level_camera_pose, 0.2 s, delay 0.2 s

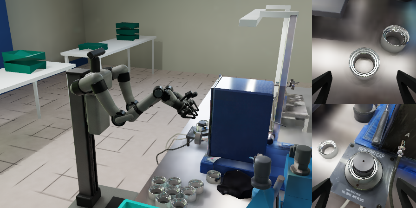R 217 664 1645, 83 56 3, 3 0 -100, 89. L 279 753 1902, 80 57 -18, -22 -1 -98, 88. Base. Camera 855, 0 34 94, 100 0 0
R554666661583556503503500400089 L570688725580557482478499402088 B500500500

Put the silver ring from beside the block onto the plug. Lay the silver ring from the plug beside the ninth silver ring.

R554667661582557503503500400090 L570688725580557482478499402090
